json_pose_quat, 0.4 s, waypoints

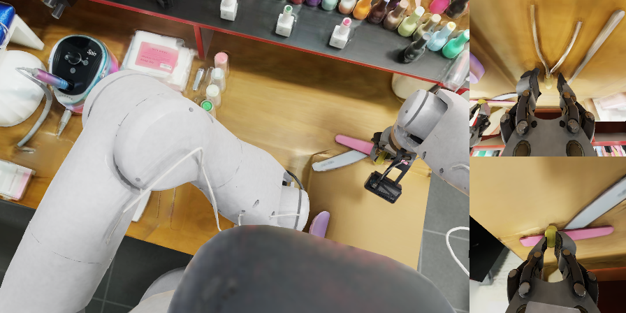R 497 -210 22, 0 0 -100, 22 98 0, 14. L 314 14 16, 18 3 -98, -15 99 0, 32. Camera 169 43 931, 23 8 -97, 31 -95 0
{"right": {"position": [0.497, -0.210, 0.022], "rotation": [0.002, -0.111, -0.994, -0.001], "gripper": 0.014}, "left": {"position": [0.314, 0.014, 0.016], "rotation": [0.093, -0.076, 0.993, 0.007], "gripper": 0.032}}

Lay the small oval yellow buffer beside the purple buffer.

{"right": {"position": [0.488, -0.213, 0.062], "rotation": [0.001, -0.112, -0.994, -0.002], "gripper": 0.000}, "left": {"position": [0.308, 0.033, 0.066], "rotation": [0.091, -0.076, 0.993, 0.007], "gripper": 0.027}}
